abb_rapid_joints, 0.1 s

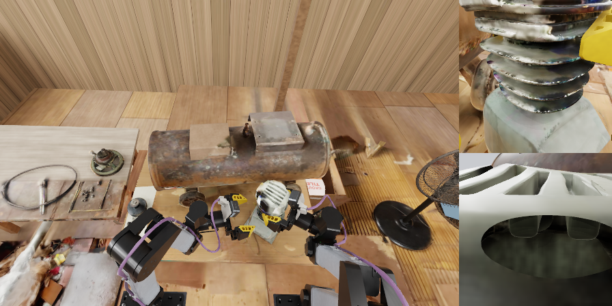R joints -7 76 15 63 -69 3, 277 -130 186, 47 88 1, 88 -47 -2, 89. L joints -33 102 26 74 44 0, 260 -55 141, 22 -97 -3, -97 -22 3, 93. Camera -60 21 862, 63 -1 -77, 2 -100 2
T_ROB_R: MoveAbsJ [-7.1,76.3,14.7,62.7,-68.9,2.6], vmax, fine, tool0;
T_ROB_R: g_MoveTo 88.6;
T_ROB_L: MoveAbsJ [-33.1,102.1,25.8,74.3,44.1,-0.3], vmax, fine, tool0;
T_ROB_L: g_MoveTo 93.0;

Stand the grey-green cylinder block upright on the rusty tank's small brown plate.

T_ROB_R: MoveAbsJ [-6.9,76.0,15.2,62.3,-69.6,2.9], vmax, fine, tool0;
T_ROB_R: g_MoveTo 47.5;
T_ROB_L: MoveAbsJ [-34.4,104.1,26.9,76.8,42.9,-0.9], vmax, fine, tool0;
